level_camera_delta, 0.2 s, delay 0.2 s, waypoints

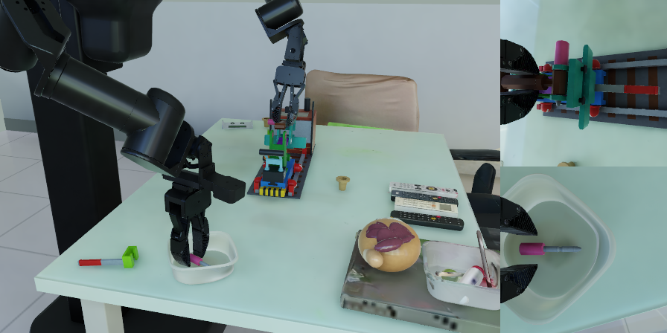R -125 538 843, -1 100 0, -56 -1 -83, 37. L 91 378 1282, -17 94 -31, 97 9 -24, 19. Camera 556, 0 37 93, 100 0 0

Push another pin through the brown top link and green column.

R500501500500501499463 L500500500500500500481
